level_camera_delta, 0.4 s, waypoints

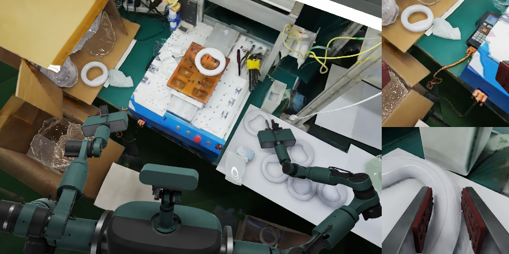R 385 1255 388, -6 49 87, 100 -1 7, 22. L -324 1018 362, -12 70 70, 98 -1 18, 86. Camera 1275, 0 96 28, 100 0 0

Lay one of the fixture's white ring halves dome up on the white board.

R500500500500500500513 L493510525497492499499
